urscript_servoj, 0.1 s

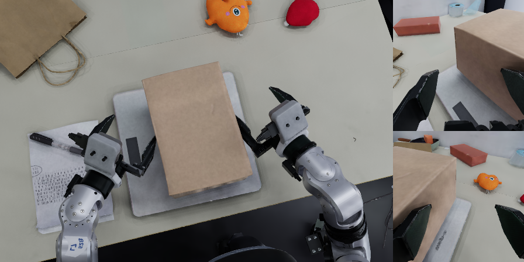R joints -23 -23 -11 -45 31 70 3, 329 -121 137, 89 36 -29, 38 -93 1, 81. L joints -26 34 7 -30 -30 54 -24, 337 104 135, 74 -60 -30, -63 -78 1, 81. Camera 141 34 822, 24 -6 -97, -24 -97 0
servoj([-0.3949, -0.3974, -0.1940, -0.7932, 0.5421, 1.2162, 0.0478]) # right
rq_move(2) # right
servoj([-0.4560, 0.5911, 0.1164, -0.5157, -0.5220, 0.9339, -0.4228]) # left
rq_move(2) # left

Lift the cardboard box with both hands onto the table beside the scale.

servoj([-0.4123, -0.3854, -0.1992, -0.8082, 0.5708, 1.2338, 0.0632]) # right
rq_move(0) # right
servoj([-0.4741, 0.5891, 0.1252, -0.5427, -0.5500, 0.9533, -0.4313]) # left
rq_move(0) # left
